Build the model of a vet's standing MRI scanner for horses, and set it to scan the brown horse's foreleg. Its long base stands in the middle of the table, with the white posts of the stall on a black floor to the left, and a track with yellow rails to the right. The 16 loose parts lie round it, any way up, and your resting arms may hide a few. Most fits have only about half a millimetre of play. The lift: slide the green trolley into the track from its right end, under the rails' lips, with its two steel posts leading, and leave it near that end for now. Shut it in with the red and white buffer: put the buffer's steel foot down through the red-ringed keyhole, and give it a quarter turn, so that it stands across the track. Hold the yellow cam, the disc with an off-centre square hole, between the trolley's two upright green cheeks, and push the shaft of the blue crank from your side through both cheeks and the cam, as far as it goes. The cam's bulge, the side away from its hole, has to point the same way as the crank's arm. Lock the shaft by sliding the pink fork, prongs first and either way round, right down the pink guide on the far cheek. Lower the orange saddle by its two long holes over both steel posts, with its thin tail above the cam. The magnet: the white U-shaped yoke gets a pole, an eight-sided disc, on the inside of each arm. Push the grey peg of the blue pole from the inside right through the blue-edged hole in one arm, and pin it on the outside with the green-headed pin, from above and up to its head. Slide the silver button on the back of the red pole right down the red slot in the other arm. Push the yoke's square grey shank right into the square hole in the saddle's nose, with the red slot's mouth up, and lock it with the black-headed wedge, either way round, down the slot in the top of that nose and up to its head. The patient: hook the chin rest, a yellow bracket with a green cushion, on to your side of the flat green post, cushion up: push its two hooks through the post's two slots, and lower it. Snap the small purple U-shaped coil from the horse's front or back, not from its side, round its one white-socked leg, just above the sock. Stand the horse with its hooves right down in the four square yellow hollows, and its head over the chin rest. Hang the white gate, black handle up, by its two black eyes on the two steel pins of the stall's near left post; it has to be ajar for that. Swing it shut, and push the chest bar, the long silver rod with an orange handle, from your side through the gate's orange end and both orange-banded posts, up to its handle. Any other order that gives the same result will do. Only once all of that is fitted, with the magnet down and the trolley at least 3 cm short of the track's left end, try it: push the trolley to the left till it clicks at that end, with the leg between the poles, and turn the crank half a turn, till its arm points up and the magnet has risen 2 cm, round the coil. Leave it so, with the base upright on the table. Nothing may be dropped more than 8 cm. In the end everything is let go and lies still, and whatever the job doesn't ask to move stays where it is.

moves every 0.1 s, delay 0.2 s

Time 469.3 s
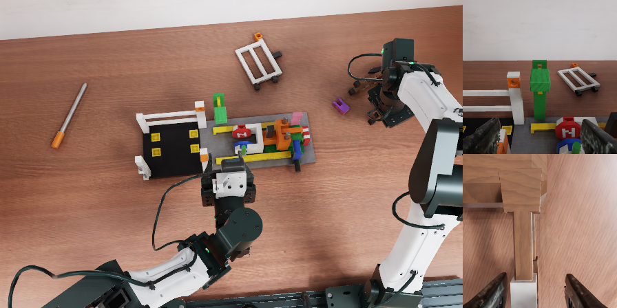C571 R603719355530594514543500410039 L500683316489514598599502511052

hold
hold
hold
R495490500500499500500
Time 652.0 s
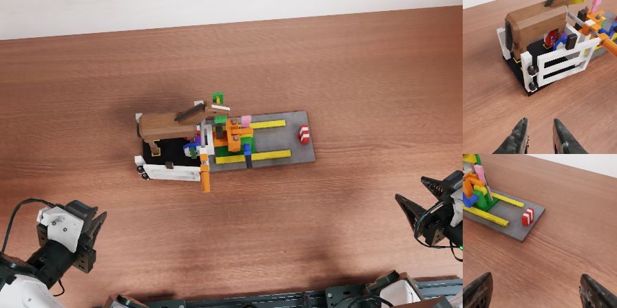C571 R588674297452545575584499555060 L445679285539554575589500454007

L519536485476506507500
L516536484476505510500
L512534484478504513500
L509533484479502515500
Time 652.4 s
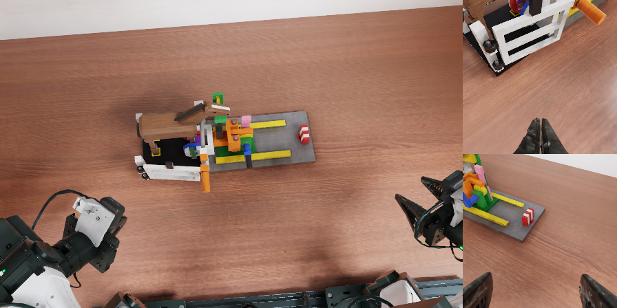C571 R588674297452545575584499555060 L454688282545570556581494442000

L505532485481501518500
L502531486483499520500
L499528489487497523500
L496526492491495525500
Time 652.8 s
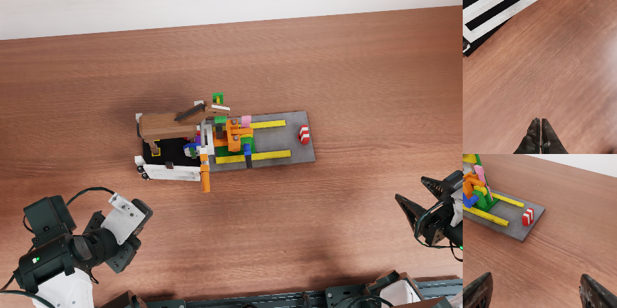C571 R588674297452545575584500555060 L460696279538584538575496434000

L494521497497493525500
L492517501501491525500
L494511507507489523500
L495507511512488522500
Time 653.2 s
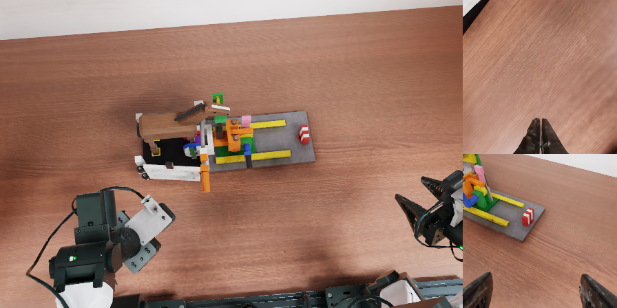C571 R588674297452545575584500555060 L463702278520593532570510430000

L498502514516487518500
L500498516519487515500
L504494518521487511500
L508492518523488509500
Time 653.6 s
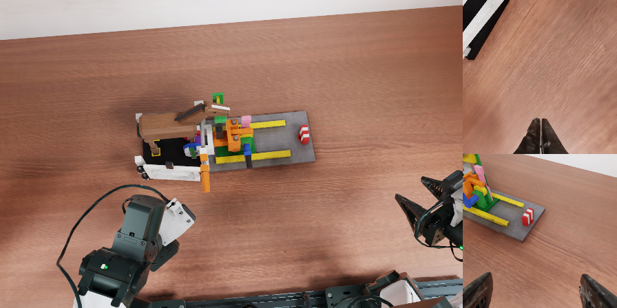C571 R588674297452545575584500555060 L468703282504590544566531432000

L513490518524489506500
L517488518524491505500
L506492513518490505500
L505496512515492506500
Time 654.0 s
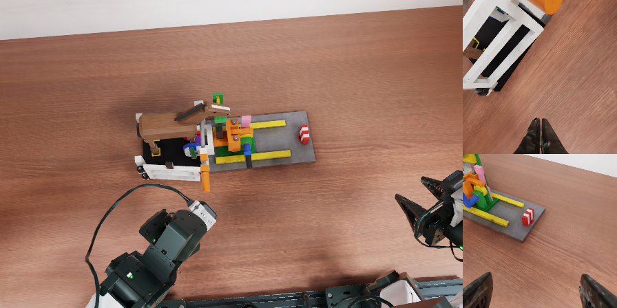C571 R588674297452545575584500555060 L479699289500574567565551443000

L507499512513494507500
L510500512512496507500
L507501510510496507500
L503499508509496506500
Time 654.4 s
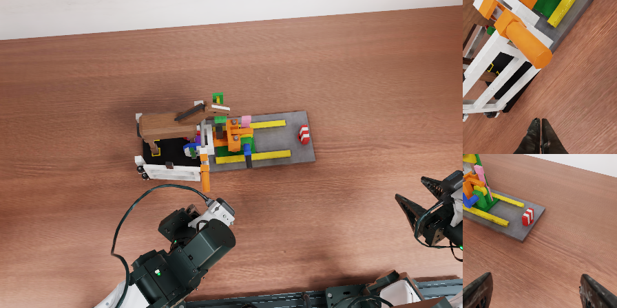C571 R588674297452545575584500555060 L484699292496568574563558449000

L502498506508497505500
L502497506508497504500
L502497505507497503500
L501498505506497503500
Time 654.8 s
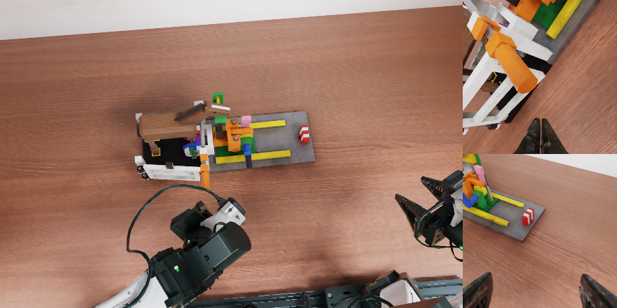C571 R588674297452545575584500555060 L488700294494563577560564452000

L502497505507497503500
L503497505507498503500
L502496504506498503500
L499495504505497502500
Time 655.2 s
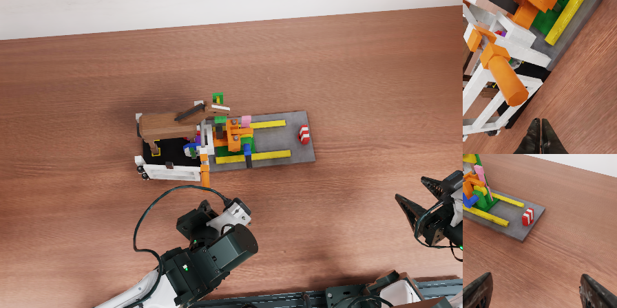C571 R588674297452545575584500555060 L491701295494561579558567453000

L497495504505497502500
L497494504505497501500
L497493503505497501500
L497494503504497501500
